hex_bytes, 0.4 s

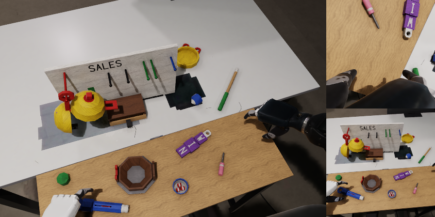R 289 752 371, -39 92 -4, -69 -26 68, 70, tips -30 67 171, -32 151 178, -32 98 117, -52 101 114, -69 103 109. L -202 777 139, 46 81 36, -3 -39 92, 69, tips -8 71 175, -7 152 186, 6 98 122, 25 101 123, 44 103 122. Camera 862, 0 87 50, 100 0 0

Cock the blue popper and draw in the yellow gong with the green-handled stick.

67D8C48988F54D96AC6807FE82B8017FF7D780180080080080080080080080080085C7AD9349D8B178816D880282F8008017CE802800800800800800800800800800
